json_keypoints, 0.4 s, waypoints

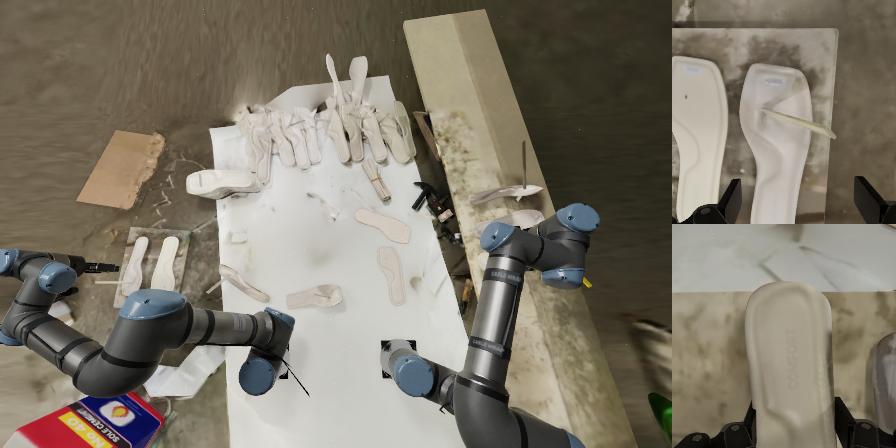R 375 -569 273, -18 -2 -98, 97 17 -18, 59. L 346 842 139, -1 -13 -99, 1 99 -13, 87. Camera 286 -2 1215, 21 0 -98, 0 -100 0
{"right": {"points": [397.0, -566.6, 391.2, 336.9, -576.2, 280.6, 413.1, -562.7, 266.0]}, "left": {"points": [346.2, 857.4, 257.6, 346.3, 894.6, 131.5, 344.8, 788.5, 145.7]}}

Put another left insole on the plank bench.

{"right": {"points": [389.5, -616.9, 349.3, 348.7, -623.6, 234.9, 387.1, -616.4, 227.7]}, "left": {"points": [346.2, 857.6, 257.6, 346.2, 894.9, 131.5, 344.9, 788.3, 145.9]}}
